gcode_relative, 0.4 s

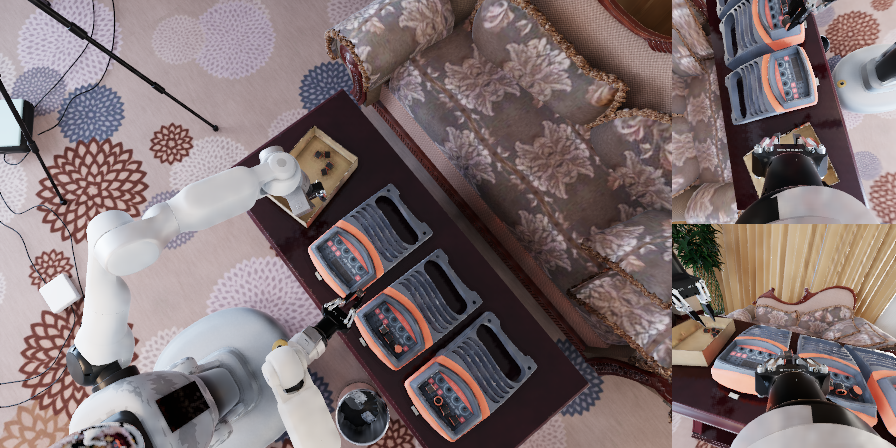R 592 -3 139, 87 18 -47, 26 -96 13, 19. L 638 271 142, 22 -15 -96, -96 16 -24, 31. Camera 500 -24 1447, 11 16 -98, 84 -55 0

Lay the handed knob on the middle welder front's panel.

T1 G91 G1 X3.0 Y-59.2 Z-19.1 A3.8 B10.1 C-6.7 S6.0
T2 G91 G1 X27.0 Y61.0 Z-23.3 A18.3 B-2.2 C-26.2 S32.6
